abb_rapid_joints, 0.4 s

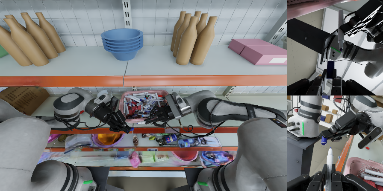R joints 89 -87 -122 -163 -48 151 -96, 257 -11 135, -22 92 -33, 91 31 25, 13. L joints -82 -71 112 -162 14 127 -3, 198 84 157, -47 -85 -25, 23 -39 89, 16. Camera -29 2 622, 70 1 -71, 1 -100 -1
T_ROB_R: MoveAbsJ [89.4,-86.6,-121.5,-162.5,-48.5,151.0,-95.6], vmax, fine, tool0;
T_ROB_R: g_MoveTo 12.6;
T_ROB_L: MoveAbsJ [-81.7,-71.0,111.6,-162.3,14.3,127.0,-2.8], vmax, fine, tool0;
T_ROB_L: g_MoveTo 15.5;

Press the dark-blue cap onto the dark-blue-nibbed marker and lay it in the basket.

T_ROB_R: MoveAbsJ [91.1,-84.5,-121.5,-162.3,-47.0,150.9,-95.7], vmax, fine, tool0;
T_ROB_R: g_MoveTo 0.3;
T_ROB_L: MoveAbsJ [-82.4,-72.8,111.6,-162.3,15.0,129.2,-3.1], vmax, fine, tool0;
T_ROB_L: g_MoveTo 0.3;
